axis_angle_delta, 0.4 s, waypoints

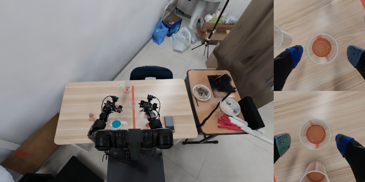R 385 -137 75, 55 -14 -82, -24 -97 0, 70. L 373 144 78, 52 -24 -82, -42 -91 1, 70. Camera -171 5 1276, 50 -3 -87, -3 -100 2

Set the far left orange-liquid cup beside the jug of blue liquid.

right position: -1.8 -0.2 4.0; rotation: -0.03 -0.19 0.98 5.9; gripper: 7.0
left position: 0.0 0.0 0.0
